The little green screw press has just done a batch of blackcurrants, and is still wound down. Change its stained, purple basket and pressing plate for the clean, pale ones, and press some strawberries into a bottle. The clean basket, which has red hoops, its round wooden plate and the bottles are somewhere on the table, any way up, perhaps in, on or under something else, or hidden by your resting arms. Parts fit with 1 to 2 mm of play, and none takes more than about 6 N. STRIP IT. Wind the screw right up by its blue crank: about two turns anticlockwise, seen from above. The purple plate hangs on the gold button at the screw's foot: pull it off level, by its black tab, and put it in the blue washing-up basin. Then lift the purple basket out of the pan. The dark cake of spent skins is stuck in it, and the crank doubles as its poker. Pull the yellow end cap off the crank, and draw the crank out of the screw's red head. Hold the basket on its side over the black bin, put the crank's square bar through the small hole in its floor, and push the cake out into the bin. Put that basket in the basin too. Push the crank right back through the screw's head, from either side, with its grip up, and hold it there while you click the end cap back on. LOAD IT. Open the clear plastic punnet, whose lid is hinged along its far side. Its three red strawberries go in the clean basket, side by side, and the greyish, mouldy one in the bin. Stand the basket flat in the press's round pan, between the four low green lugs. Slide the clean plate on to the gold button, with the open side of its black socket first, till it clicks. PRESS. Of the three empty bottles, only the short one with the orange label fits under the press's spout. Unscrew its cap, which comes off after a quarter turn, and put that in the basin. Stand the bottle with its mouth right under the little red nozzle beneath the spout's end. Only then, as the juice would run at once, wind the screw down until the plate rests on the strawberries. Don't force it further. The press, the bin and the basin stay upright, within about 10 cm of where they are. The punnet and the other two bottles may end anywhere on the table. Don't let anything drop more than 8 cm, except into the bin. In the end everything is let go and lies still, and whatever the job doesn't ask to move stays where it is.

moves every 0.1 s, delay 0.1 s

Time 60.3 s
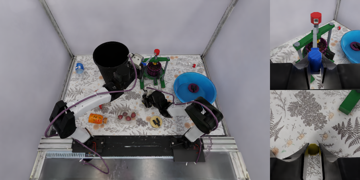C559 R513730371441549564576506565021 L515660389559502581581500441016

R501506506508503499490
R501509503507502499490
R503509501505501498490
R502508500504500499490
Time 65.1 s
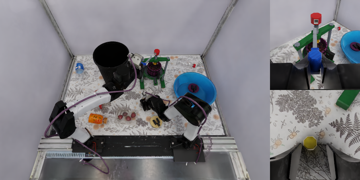C559 R515737372446546570579498562053 L514660389559502581581500441016

R502463493
R503452495503500503500
R502444498506501506500
R501443499507501506500
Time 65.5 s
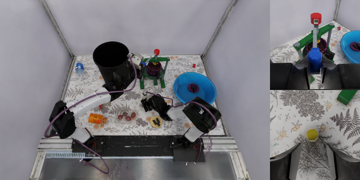C559 R517731367446552567577498563053 L514660389559502581581500441016

R498454503507501506500
R494463508507501507500
R498463514514501502500
R503456519520500497500
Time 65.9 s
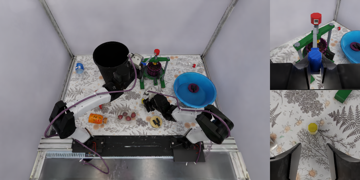C559 R520728364447555565577498564053 L514660389559502581581500441016

R507446523527499493500
R511439526531499491500
R513439528532499489506
R515440528533500487506
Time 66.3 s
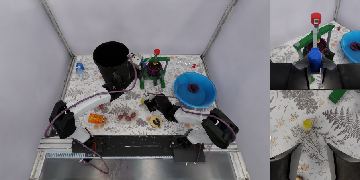C559 R524723364451553569572479566055 L514660389559502581581500441016

R515442528533500486506
R516441528533500486500
R515442528533500487500
R516443528533500487500
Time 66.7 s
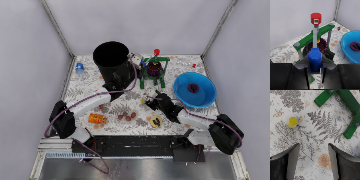C559 R530716367457549576562454564060 L514660388559502581581500441016

R516446528533500487505
R516448527533500486505
R516449528534501487506
R517449529535501488500
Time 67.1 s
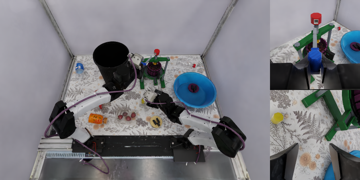C559 R533713370460544580548435559065 L514660388559502581581500441016

R515448529535501489500
R514448529536501489500
R512448529536501489505
R511449527536501489505
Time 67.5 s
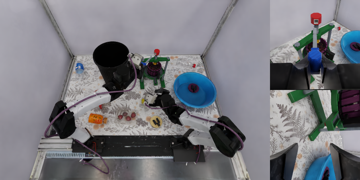C559 R537711374463536586531418548067 L514660388559502581581500441016

R510448526536501489507
R509446525537501489500
R508446525537501490505
R507445524538500490500
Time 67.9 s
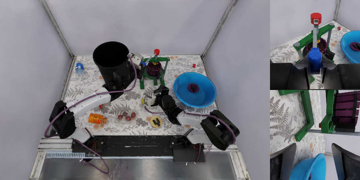C559 R539711380465528590508406532075 L514660388559502581581500441016

R505445523534500495500
R501444520530500500500
R499443517527500504500
R498444516524501506500
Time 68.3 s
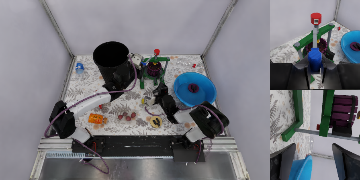C559 R540710384466520592494402520076 L514660388559502581581500441016

R499447516522501507500
R499447518522502507500
R499447517521502508500
R499449514520502509500
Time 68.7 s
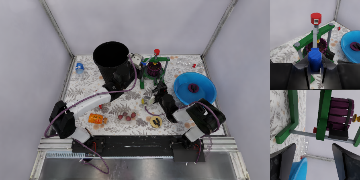C559 R539710387465518592490402516076 L514660388559502581581500441016

R500449511519502510500
R502450509518502510500
R502451509518502510500
R502451509517502510500
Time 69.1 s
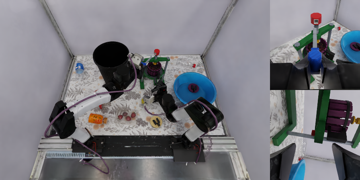C559 R539709387465517592490402514076 L514660388559502581581500441016

R502451508517502510500
R502454507516502510500
R501460504515502509500
R501467502512501508500
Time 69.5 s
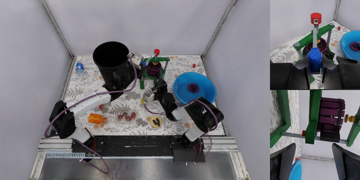C559 R539704390465510593493401508076 L514660388559502581581500441016

R501473500510501507500
R501480500507501505500
R501486500505501503500
R501494500
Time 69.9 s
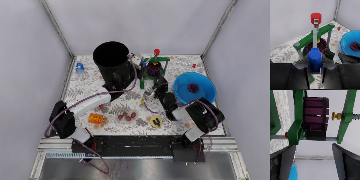C559 R539697390465500594498400500076 L514660388559502581581500441016

hold
R501503500
R500504500
R500504500
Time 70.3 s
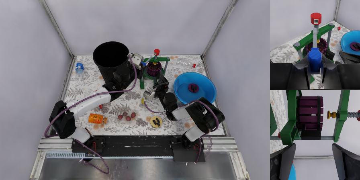C559 R539696390466498594499400498076 L514660388559502581581500441016

R499504500
R499504500
R499504500
R499504500
R499504500
R499504500
R500504500498491499500
R502504500498483499500
R503504500498475499500
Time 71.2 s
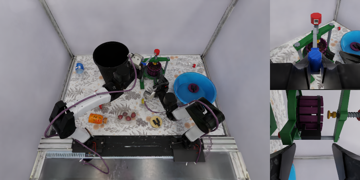C559 R540696391463499593499400498076 L514660388559502581581500441016

R501504496498470499500
R493507492497465499495
R488510488496462499495
R484510486496469499500
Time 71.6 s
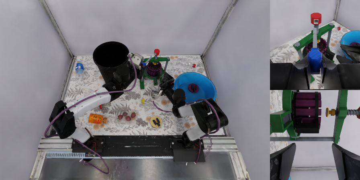C559 R546695393444498583500400497072 L514660388559502581581500441016

R483509486496477499500
R482509488496485500500
R487509492496490500500
R491508495496494500500
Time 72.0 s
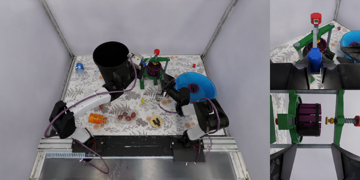C559 R543695391432499574500400498072 L514660388559502581581500441016

R494508497496496500500
R496507498496497500500
R499505499497499500500
R500504500
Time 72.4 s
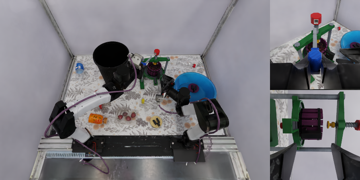C559 R542697390429501571499400500072 L514660388559502581581500441016

hold
hold
hold
R498500503500498501500
R496500505500496501500
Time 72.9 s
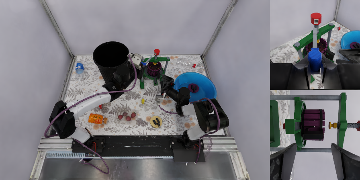C559 R542697390429501571499400501072 L514660388559502581581500441016

R496500505501496501500
R497497502502497500500
R497495501
R497492503503500500500
